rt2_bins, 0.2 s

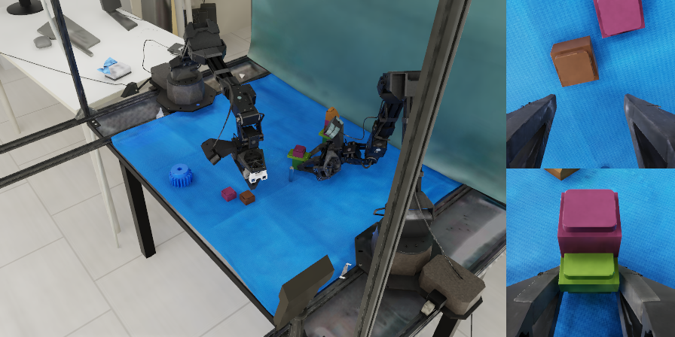R 73 -61 18, -44 79 -42, 87 48 -1, 31. L -133 -60 61, 0 2 -100, 29 96 2, 46. Camera -711 -804 891, 48 60 -64, 78 -63 0

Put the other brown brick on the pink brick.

0 128 128 128 128 128 128 201 125 128 123 127 127 141 95
